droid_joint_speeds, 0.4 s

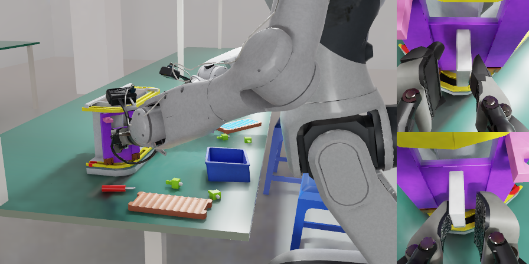R joints -68 -44 46 -86 -54 -21 1, 456 -133 97, 58 71 -40, 77 -64 -1, 20. L joints 75 -49 -49 -87 57 -15 1, 444 149 98, 65 -64 -41, -70 -71 1, 22. Camera -28 1159 452, 25 -92 -29, -97 -26 0

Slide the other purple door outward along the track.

[0.50, -0.15, -0.14, 0.69, -0.23, -0.81, -0.27, 0.80, -0.56, -0.08, 0.17, 0.76, 0.23, -0.90, 0.39, 0.83]
